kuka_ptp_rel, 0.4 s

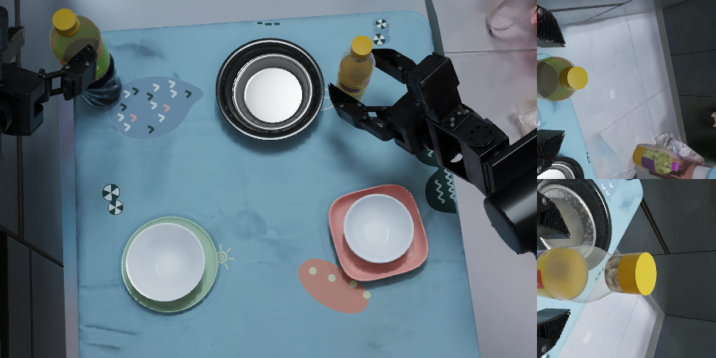R joints -25 -36 43 -80 -37 12 11, 580 -128 108, 69 55 -47, 62 -79 -1, 41. L joints -64 67 -72 -106 88 30 20, 583 240 271, 72 -28 -63, -36 -93 0, 49. Camera 163 23 1158, 25 -2 -97, -9 -100 0

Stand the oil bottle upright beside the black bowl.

R: PTP_REL {A1 -0.05, A2 0.92, A3 0.30, A4 2.10, A5 0.69, A6 -1.39, A7 0.55}
R: GRIP(0.0)
L: PTP_REL {A1 -0.57, A2 -0.10, A3 0.03, A4 1.34, A5 0.36, A6 1.02, A7 -0.56}
L: GRIP(48.2)
